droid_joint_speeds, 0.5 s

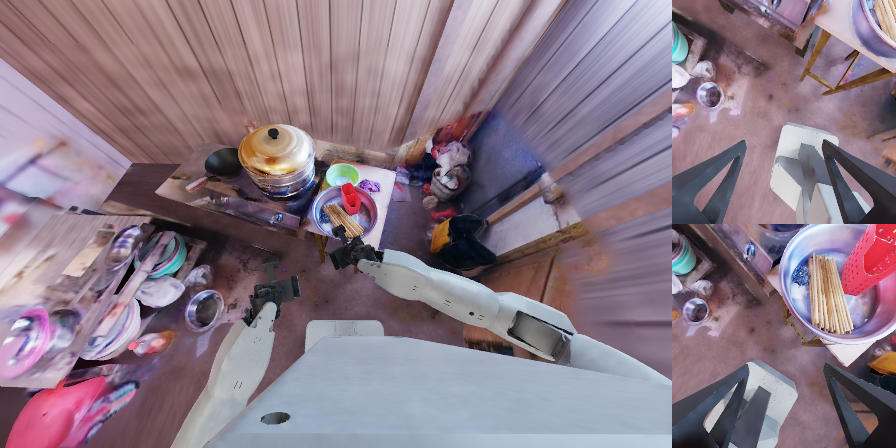R joints -22 -34 66 114 -77 -45 -53, 415 34 200, 43 28 -86, 53 -85 -1, 89. L joints -38 20 -5 -134 65 54 -60, 278 251 208, 38 9 -92, 23 -97 -1, 89. Torso joints -133. Base. Head 0 62. Camera 161 59 895, 47 0 -88, 0 -100 0

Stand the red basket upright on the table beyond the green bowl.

[0.00, 0.00, 0.00, 0.00, 0.00, 0.00, 0.00, 0.01, 0.00, 0.00, 0.00, 0.00, 0.00, 0.00, 0.00, 0.01, 0.000, 0.048, -0.009, 0.000, 0.00, 0.00]
